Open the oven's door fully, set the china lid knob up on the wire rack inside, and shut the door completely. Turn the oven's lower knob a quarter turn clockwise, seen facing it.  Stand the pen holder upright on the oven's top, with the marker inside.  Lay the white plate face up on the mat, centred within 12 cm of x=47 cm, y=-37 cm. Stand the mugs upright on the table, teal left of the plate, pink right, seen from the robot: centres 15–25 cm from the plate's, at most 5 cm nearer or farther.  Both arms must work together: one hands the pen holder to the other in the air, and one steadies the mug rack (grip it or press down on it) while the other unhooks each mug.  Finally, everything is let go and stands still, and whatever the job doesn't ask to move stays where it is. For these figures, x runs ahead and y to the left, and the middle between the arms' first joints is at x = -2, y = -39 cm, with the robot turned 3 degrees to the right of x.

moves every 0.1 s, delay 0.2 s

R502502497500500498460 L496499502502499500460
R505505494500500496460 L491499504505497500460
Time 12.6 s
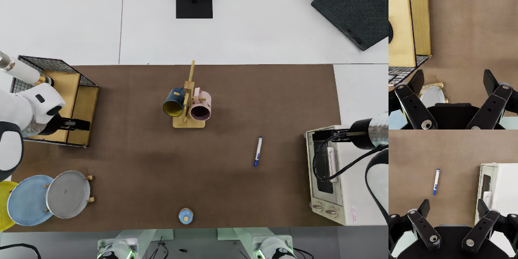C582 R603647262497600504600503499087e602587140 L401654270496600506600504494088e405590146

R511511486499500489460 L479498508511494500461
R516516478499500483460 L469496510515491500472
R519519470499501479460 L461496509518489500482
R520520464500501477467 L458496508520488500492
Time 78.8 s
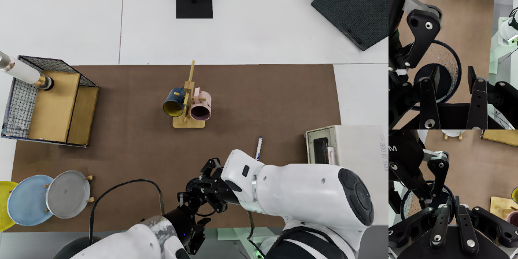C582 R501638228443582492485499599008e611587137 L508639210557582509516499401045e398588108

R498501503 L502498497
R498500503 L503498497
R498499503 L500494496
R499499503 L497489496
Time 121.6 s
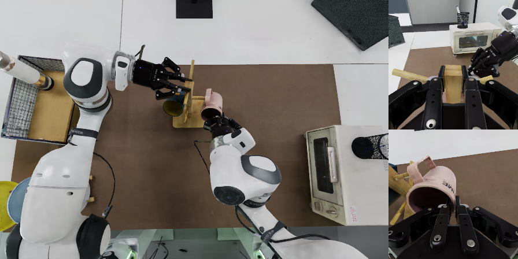C582 R525675287505570571599504489009e590592156 L496642302596521483483500402025e416629195

R516501500498502499490 L501504500
R514500500 L501504500
R509499500 L501504500
R504499499 L501504500
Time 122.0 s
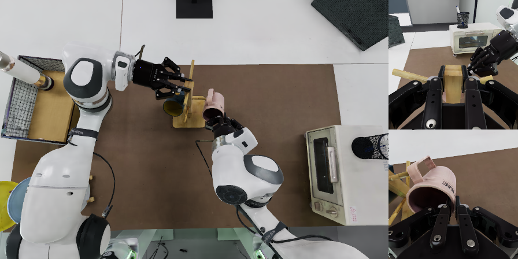C582 R528676288507571570599503487009e590591155 L496642302596521483483500402025e416629195

L501504500
L501504500
L501504500
L501504500
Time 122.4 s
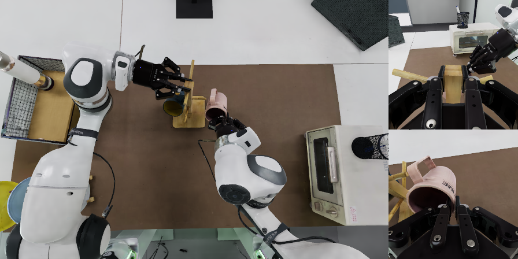C582 R529675287507571570599503487009e591591154 L496642302596521483483500402025e416629195

L501504500
R502502497498500500490 L501504500
R504504494495500501490 L501504500
R512507486488500502490 L501504500
R519508479483500503490 L501504500
R525509473479500503490 L501504500
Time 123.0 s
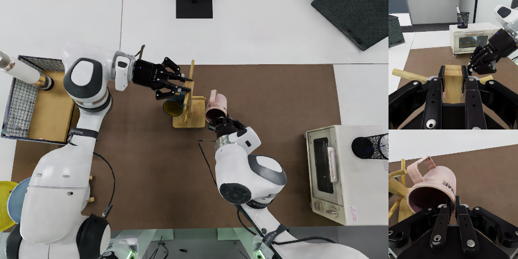C582 R529677286506575566599504487009e591591153 L496642302596521483483499402025e416629195

R528510468477500503490 L501504500
R529513465476500503490 L501504500
R528516464475500503490 L501504500
R528519464475500503490 L501504500
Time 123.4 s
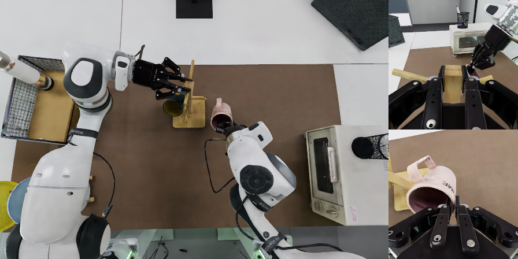C582 R537680278502589546599506486009e592589150 L496642302596521483483499402025e416629195

R528521465475500503490 L501504500
R528524467475500503490 L501504500
R527525468474500504490 L501504500
R518517479481500503490 L501504500
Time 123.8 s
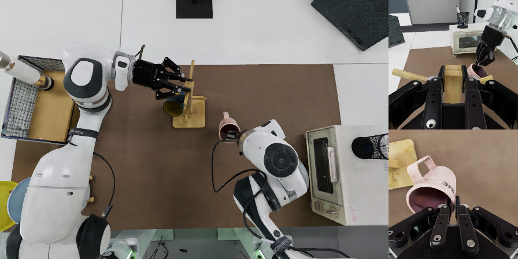C582 R545687267498598522599505484009e593589148 L496642302596521483483499402025e416629195

R516519481481499503490 L501504500
R515521481480499503490 L501504500
R512519486483500503490 L501504500
R512520490484500503490 L501504500
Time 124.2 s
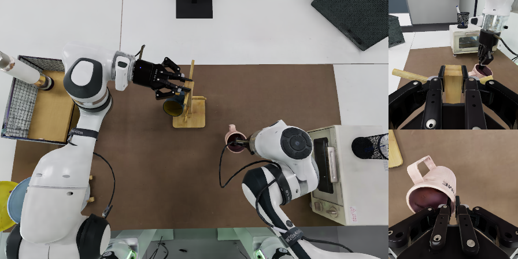C582 R552693257495600502599505484009e594589149 L496642302596521483483499402025e416629195

R511519492485501503490 L501504500
R510518493486501502490 L501504500
R507514496489501502490 L501504500
R504513500492500501490 L501504500
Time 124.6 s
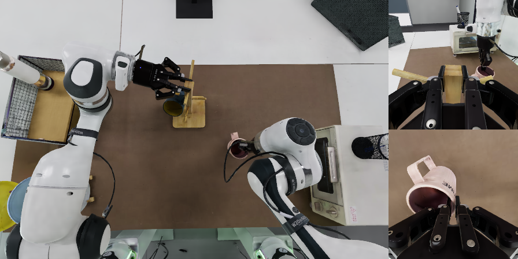C582 R556698253493599488598505483009e595590153 L496642302596521483483499402025e416629195

R501512503494500501490 L501504500
R500511504496501500490 L501504500
R500511504496501500490 L501504500
R500510505497501500490 L501504500
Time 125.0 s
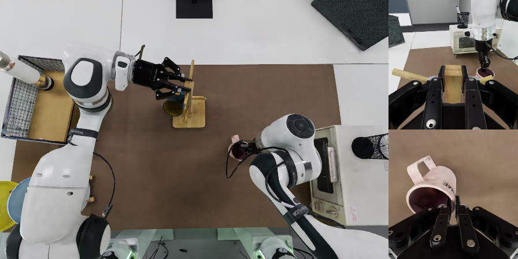C582 R558702251492598483598505483009e596591156 L496642302596521483483499402025e416629195

R500510506 L501504500
R500510506 L501504500
R500509507 L501504500
R500508508 L501504500
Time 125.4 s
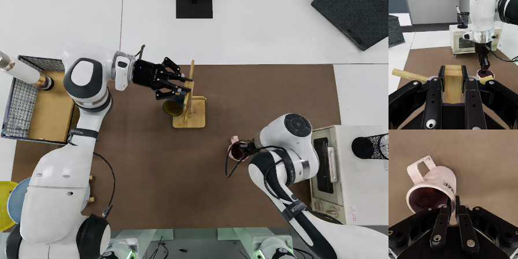C582 R557704251492598482598505483009e596592157 L496642302596521483483499402025e416629195

R500506508 L501504500
R501505507 L501504500
R501504507 L501504500
R501504507 L501504500
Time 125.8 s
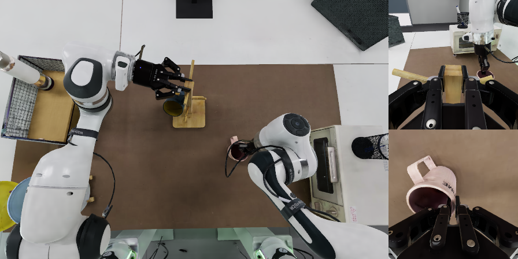C582 R557705251491598481598505483009e596592158 L496642302596521483483499402025e416629195

R500503507499501499525 L501504500500501500523
R500503506499501499525 L501504500500501500523
R500503504499501499525 L501504500500501500523
R501502502499500499515 L500499500501501499514
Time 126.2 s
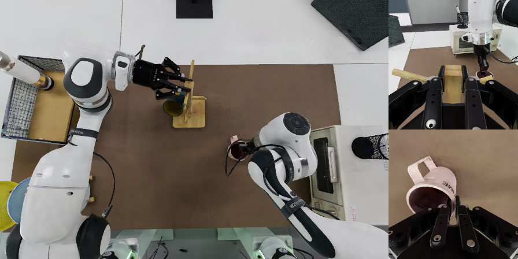C582 R557706252491598481598506483018e596592159 L496643302596521483483498402034e416629195

R502500500500500498506
R502499498 L498500501
R502498497 L498500501
R501498497 L498499501
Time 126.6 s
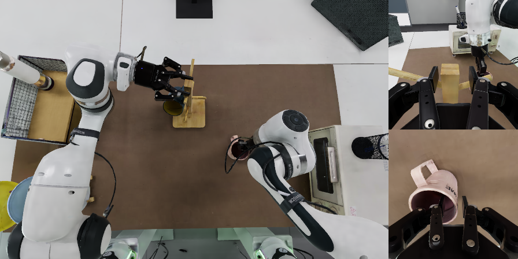C582 R557707253491598481598506483034e596593161 L496643301596520482482498402048e416629195

R500498497 L498499501
R499498497 L498500501
R499498497 L498499501
R500498497 L498500501
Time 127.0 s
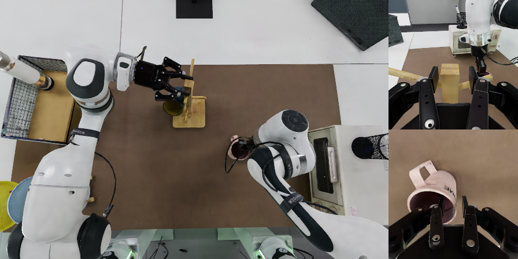C582 R558707253492598481598505483034e596593161 L496643301596520482482498402048e416629195

R501498498 L498500501
R501498498 L498500500
R501499498 L498500500
L498500500
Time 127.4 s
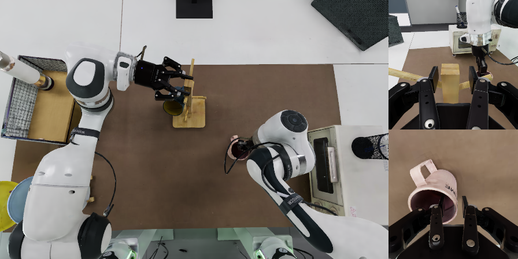C582 R557706253492598481598504483034e596593161 L496643302596521482482499402048e416630195

L498500500
R501501499 L498499500
R501501499 L498500500
hold
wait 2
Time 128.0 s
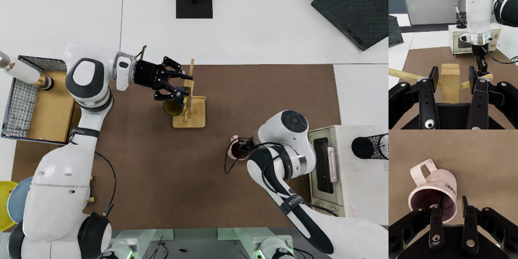C582 R557706253492598481598504483034e596593160 L496643302596521482482499402048e416630195

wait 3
R500495500 L498495500
R500490500 L496491501
R500475500 L490479502
R500462500 L486467502
R495453506502497502500 L481466499498496503500
R490449511503494504500 L480468496496492505500e495463477
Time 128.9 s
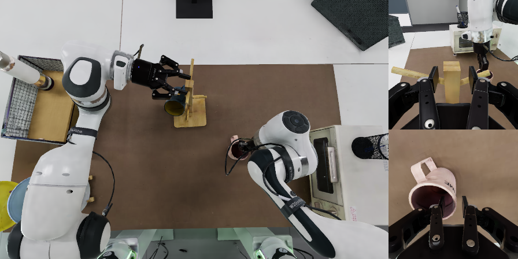C582 R558702252493598481599504483034e596592158 L493641303596521483483500402048e415629195

R481453517506489507507 L477479491493486507500
R474459522508483509507 L475486487491481508500
R476474517506486508505 L484488484492484505500
R473476519507484509500 L485492479492483506500
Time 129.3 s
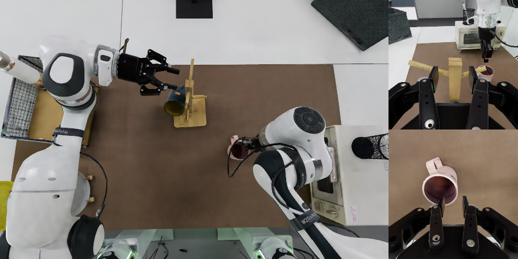C582 R556688256492599488599506491041e595590153 L483638306596528492493497400048e413623192

R471476523508482510500 L485496477491480507500
R475481521507486509500 L491497479492484505500
R473477524509484509500 L490497475492482505500
R470474527510482510500 L489500475491480506500
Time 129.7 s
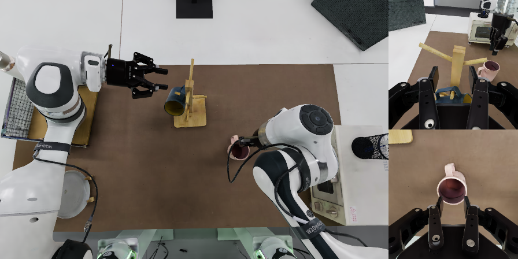C582 R551681260489599494599512506040e595590152 L477639305593536506509492401048e413611182

R474479522508485509500 L493499476492484504500
R472477524509484510500 L495499473492483504492
R469475527510482510500 L494501472491480505492
R474480523508485509500 L497500475493484504494
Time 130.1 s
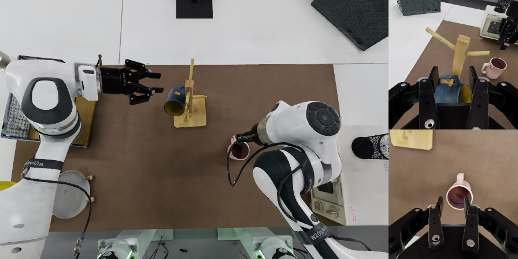C582 R545674265483599500596516521040e594590152 L472641303589543518525488404046e414603171

R471477526509484509500 L500501471492483505500
R469475529511482510500 L499503470492480506500
R473481526508485509500 L501502473493484504500
R471479528509484510500 L503502470493483504500
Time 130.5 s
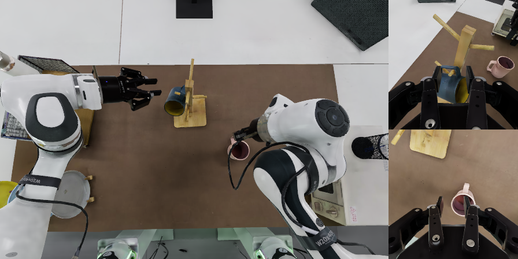C582 R540667270477597507591519537040e594590152 L469644301580551530543486411040e414597163

R468477532510481511500 L501505470492481505500
R472483528508485509500 L501503473493484503500
R470480531509484510500 L503503470493483503500
R467477533510481510500 L501505470492481504500
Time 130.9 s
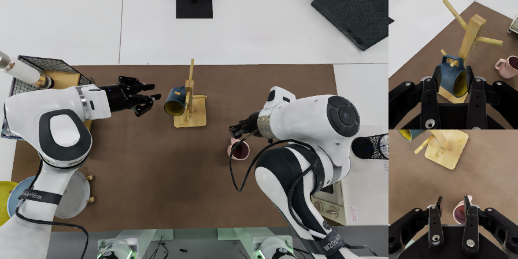C582 R534660275470595512583520552040e594590153 L468647298570559540558486420040e413593155

R472481529508485509500 L503503472494485503500
R471478531509484510500 L505504470494483504500
R468476534511481511500 L503506470493481505500
R472481529509485509500 L504503473494485503500
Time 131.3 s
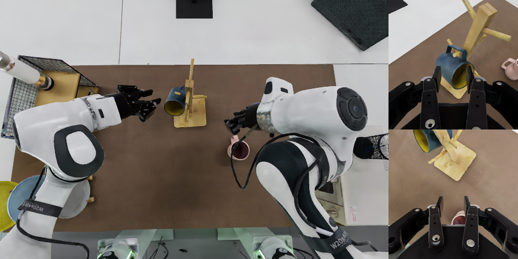C582 R528654280464592515574519564040e594591157 L467650295559566547570486430040e413591149

R471478532509484510500 L504503471494483503500
R469475534510481511500 L502505471494481504500
R473480530509485510500 L503503473495485502500
R472478532509483510500 L505504472495484502500
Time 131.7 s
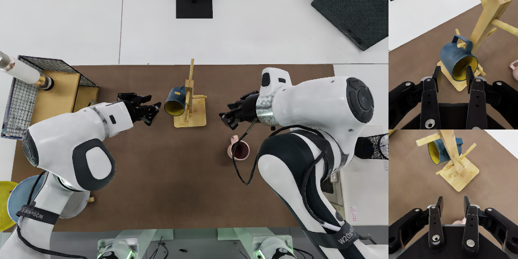C582 R522647285456588517562516577040e594593161 L465653292544574551582489444040e412590145

R470475534511481511500 L503505471495481503500
R474479530508485510500 L504503474496485502500
R473477531509483510500 L505505475496484502500
R471474532510481511500 L503509477496483502500
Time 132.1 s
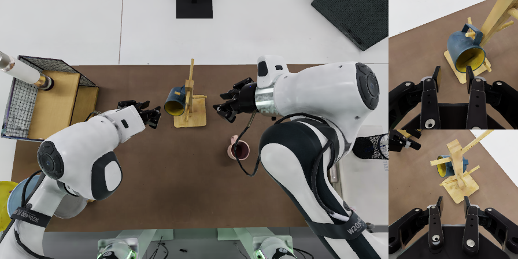C582 R516640291448584518549512586040e594596166 L465657288530579553591493459040e412589143

R475479527508484510500 L503507480497486501500
R471484526507485510500 L507512487497491499500
R469490523506486509500 L509516493498494498500
R467492521506487509500 L510519498498496498500
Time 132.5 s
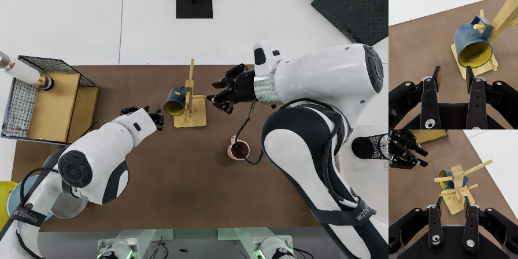C582 R510634296442579518537506593040e593600173 L464660286519582554596497471040e412589143

R469493519505488508500 L512519501499496498500
R475494517504490507500 L513514501500497498500
R480496516503492506500 L514509502501498498500
R483497515503493505500 L513504501501498497500
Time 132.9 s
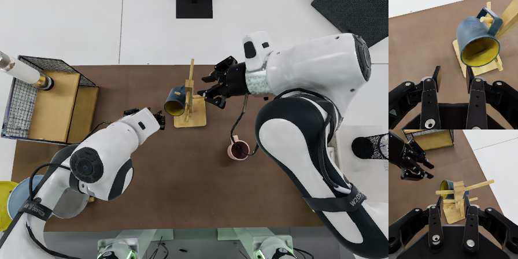C582 R502633298436576516527503596040e591604178 L464667287517583552596497474040e413590145

R485499514503494505500 L513501501501498497500
R486500513503494504500 L513499501501498497500
R487501513503495504500 L514499502501499497500
R487501513503495504500 L514499502501499496500
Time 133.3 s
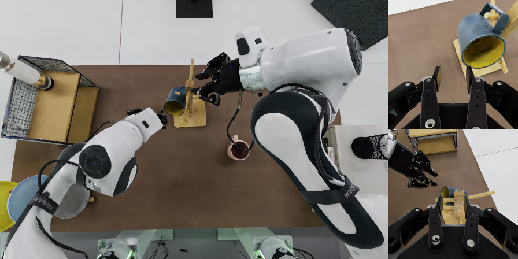C582 R498632299434574515523502597040e590606181 L464670289516584552597498474040e415591147

R488501513502495504500 L514499502501499496500
R491501512502496503500 L513497500501499496500
R494501512502497503500 L513495498501499496500
R497501511502498502500 L513494497501499496500
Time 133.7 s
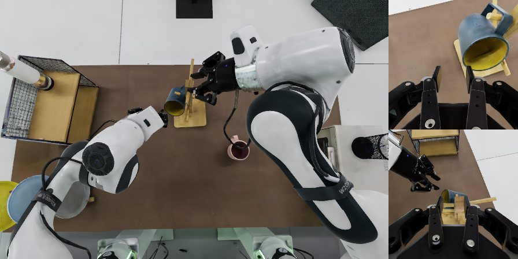C582 R495632300432572514521501598040e589608182 L464672290516584553597498474040e415591149

R498501511501498502500 L513493497501499496500
R498501510501498502500 L513493497501499496500
R498502510501498502500 L511494496501499496500
R498502510 L508496496
